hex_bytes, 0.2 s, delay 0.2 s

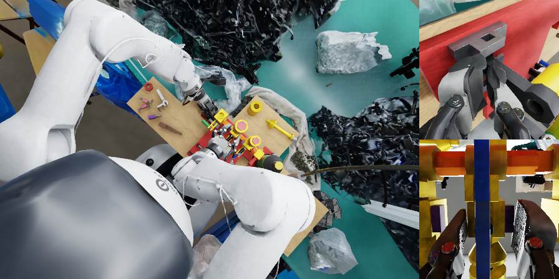R 87 799 91, 58 57 58, -71 0 70, 44. L 19 899 179, 50 71 -50, 52 -71 -48, 0. Camera 985, 0 100 8, 100 0 0

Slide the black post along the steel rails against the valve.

7F57ED7F87E47FA821FFF800800800800800800FFF
